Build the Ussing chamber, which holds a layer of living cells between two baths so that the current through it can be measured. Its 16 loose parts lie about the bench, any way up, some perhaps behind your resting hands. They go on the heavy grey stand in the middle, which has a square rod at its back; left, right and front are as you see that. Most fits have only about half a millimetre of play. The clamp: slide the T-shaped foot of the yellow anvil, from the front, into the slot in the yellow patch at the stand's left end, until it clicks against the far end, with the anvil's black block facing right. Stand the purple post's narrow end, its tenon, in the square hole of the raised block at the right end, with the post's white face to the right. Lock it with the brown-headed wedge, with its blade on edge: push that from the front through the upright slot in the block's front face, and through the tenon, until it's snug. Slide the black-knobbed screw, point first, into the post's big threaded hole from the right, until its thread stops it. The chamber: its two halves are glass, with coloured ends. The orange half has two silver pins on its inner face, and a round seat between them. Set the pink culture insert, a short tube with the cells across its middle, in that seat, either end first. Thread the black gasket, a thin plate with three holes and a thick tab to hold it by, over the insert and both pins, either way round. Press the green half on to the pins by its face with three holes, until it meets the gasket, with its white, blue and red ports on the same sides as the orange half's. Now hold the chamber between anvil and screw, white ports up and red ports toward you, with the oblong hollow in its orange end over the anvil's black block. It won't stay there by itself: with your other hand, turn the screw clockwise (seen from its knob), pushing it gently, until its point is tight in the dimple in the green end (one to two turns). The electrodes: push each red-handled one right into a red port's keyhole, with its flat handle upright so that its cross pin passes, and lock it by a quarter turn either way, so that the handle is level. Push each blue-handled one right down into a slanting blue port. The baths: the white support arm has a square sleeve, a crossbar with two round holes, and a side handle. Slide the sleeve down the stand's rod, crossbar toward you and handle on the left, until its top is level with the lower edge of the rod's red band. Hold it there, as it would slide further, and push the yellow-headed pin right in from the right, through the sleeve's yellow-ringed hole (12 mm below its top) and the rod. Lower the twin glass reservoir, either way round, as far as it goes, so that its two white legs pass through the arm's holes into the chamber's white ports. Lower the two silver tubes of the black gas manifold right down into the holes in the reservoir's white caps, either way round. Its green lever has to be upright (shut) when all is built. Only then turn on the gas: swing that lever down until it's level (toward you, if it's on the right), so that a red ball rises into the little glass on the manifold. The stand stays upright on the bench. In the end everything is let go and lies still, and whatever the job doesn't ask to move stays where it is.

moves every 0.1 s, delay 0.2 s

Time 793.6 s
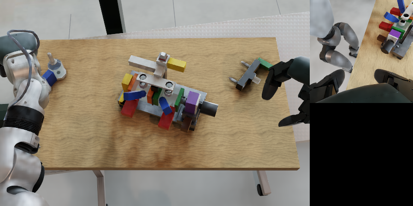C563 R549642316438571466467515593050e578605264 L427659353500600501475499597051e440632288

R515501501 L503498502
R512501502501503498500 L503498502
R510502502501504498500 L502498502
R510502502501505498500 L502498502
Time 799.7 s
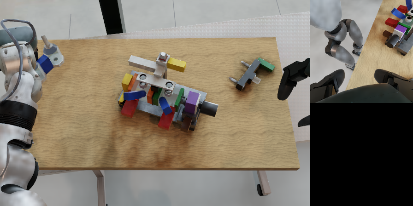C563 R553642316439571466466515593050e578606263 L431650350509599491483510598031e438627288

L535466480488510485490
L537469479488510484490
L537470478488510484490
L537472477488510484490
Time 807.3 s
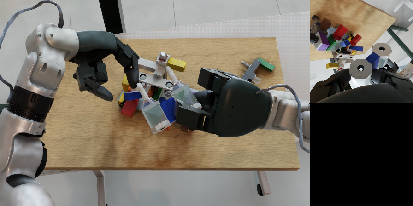C563 R507630315435565539425454452030e575613275 L473635328563538432559533573047e439625288

R499499503486506502490 L436514497518489507505
R498499504480508502490 L439512494518490509500
R497499507476510503490 L446508491516492511500
R497499508475510503490 L453505489515494511500
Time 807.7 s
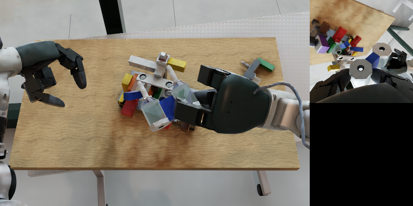C563 R507630316436570533423447465030e575613275 L449641327567556451545522587047e429626278

R497499509475510503490 L464502488512495511500
R497499510475511503490 L472500488510496511500
R496500510474511504490 L485497491508498509500
R496499511475511504490 L492496492506500507500
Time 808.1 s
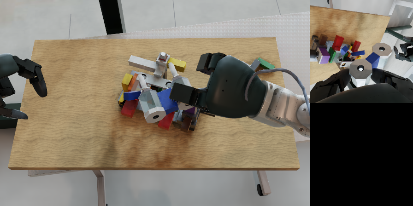C563 R506629318438575522422439488030e574612276 L437642324563569464536516592048e424626270

R496499511475510503490 L497497495503500504500
R496499511475510503490 L499498497
R496500511475510503490
R496500511475510503490 L499500498
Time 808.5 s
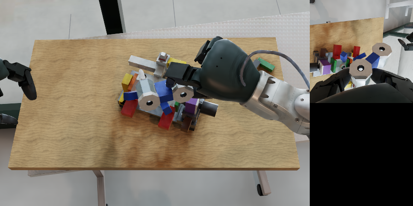C563 R504628320437577508424437515030e572612279 L435640323558575468535513593048e423624267

R496499512475510503490 L498500498
R496499512475510503490 L498500498
R497500512476511503490e492504510 L499500498
R497500512476511503490e491504510
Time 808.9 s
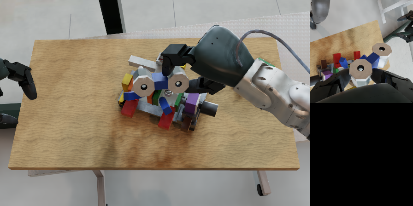C563 R503628324435576493429443542030e570612282 L435640323558575468535513593048e422624266

R496497513477511503490
R497496513477511503490
R497498512477511503490
R497500512477511503490
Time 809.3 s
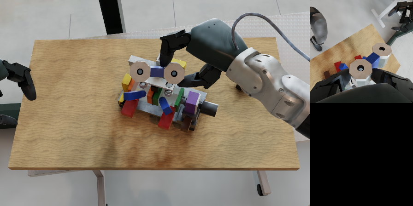C563 R501628327431570480438458566030e566612285 L435640322558575468535513593048e422624266

R497501511476510503490
R497501511476510503490
R497502510477510503490
R498504509477511503490
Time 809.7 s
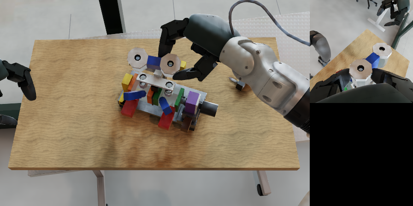C563 R500629331426560470450481584030e561611289 L435640322558575468535513593048e422624266

R499507506482509502490
R499509503486506502490
R499508501493503501490
R498507500497501501490
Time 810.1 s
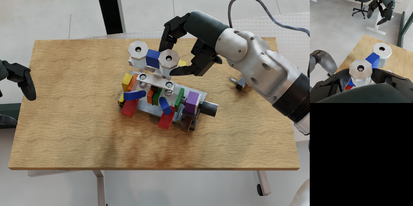C563 R499631333421552466459497591030e559611291 L435640322558575468535513593048e422624266

R498503500
R498501500
R498499499
R498499499
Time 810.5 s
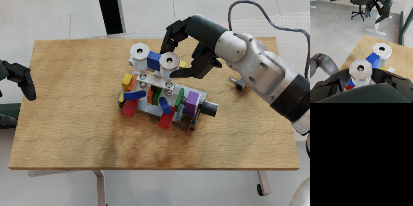C563 R499633333420550466461500592030e558612291 L435640322558575468535513593048e422624266

R497499499
R498499499
R498499499
R498499500
R500499500
hold
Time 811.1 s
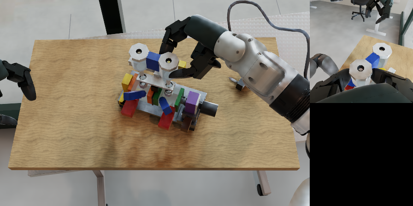C563 R499633333421550466460500592030e558612292 L435640322558575468535513593048e422624266

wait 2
R501500501499500500490
R501502501
R501504501
R500506500
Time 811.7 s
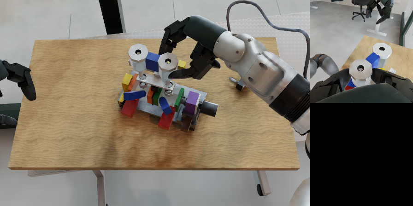C563 R499633333420550465460500592030e558612292 L435640322558575468535513593048e422624266

R500509500
R500511500
R499511500
R499511500
